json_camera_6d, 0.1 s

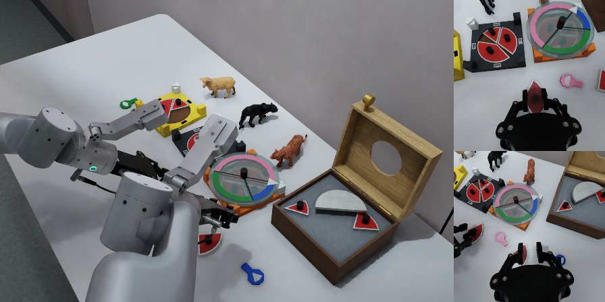R -13 93 758, 35 7 93, 87 35 -35, 23. L -121 52 910, 63 27 72, 45 63 -63, 23. Camera 717, 0 -71 -70
{"right": {"position": [-0.013, 0.093, 0.758], "rotation": [0.351, -0.934, -0.057, 0.869, 0.348, -0.353], "gripper": 0.023}, "left": {"position": [-0.121, 0.052, 0.910], "rotation": [0.629, -0.726, -0.277, 0.450, 0.631, -0.632], "gripper": 0.023}}

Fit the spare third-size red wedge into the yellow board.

{"right": {"position": [-0.013, 0.093, 0.758], "rotation": [0.351, -0.935, -0.057, 0.870, 0.348, -0.351], "gripper": 0.024}, "left": {"position": [-0.122, 0.060, 0.915], "rotation": [0.630, -0.729, -0.266, 0.455, 0.625, -0.634], "gripper": 0.024}}
